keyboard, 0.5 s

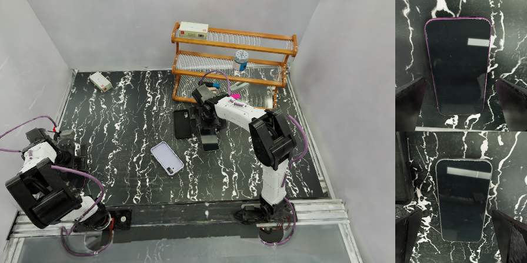R 53 852 528, -7 93 36, 99 1 16, 90. L -473 869 348, -5 95 32, 99 -1 15, 90. Camera 898, 1 86 52, 100 -1 0

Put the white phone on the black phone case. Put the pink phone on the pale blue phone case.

R> f2 s1 L> f3
